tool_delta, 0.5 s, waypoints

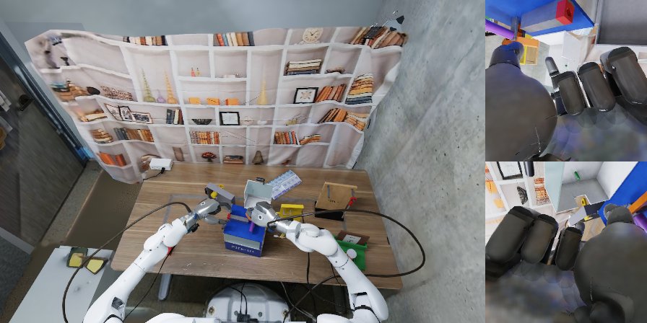R 54 1009 555, -1 66 75, 82 44 -37, 36, tips -57 -133 238, -54 -178 238, -21 -135 138, -1 -137 134, 13 -143 127. L -79 1058 559, 69 72 -2, 15 -12 98, 34, tips -65 144 218, -65 187 218, -33 154 123, -15 157 118, 1 164 112. Camera 1343, -1 77 64, 100 1 0

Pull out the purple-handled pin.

R399536504500525445502t500500500i500500500 L500500500500500500502t500500500i500499500
